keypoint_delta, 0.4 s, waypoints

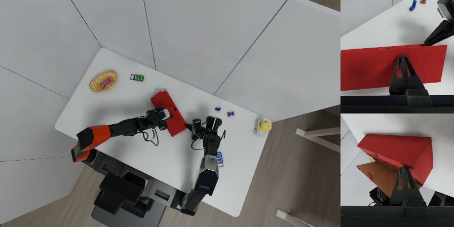R 94 1026 147, -59 69 43, 0 53 -85, 0. L 3 973 188, 74 57 35, 42 0 -91, 0. Camera 1103, 0 98 20, 100 0 0

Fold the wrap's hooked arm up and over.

R498507500502504495502503495 L515527510500500502499500502
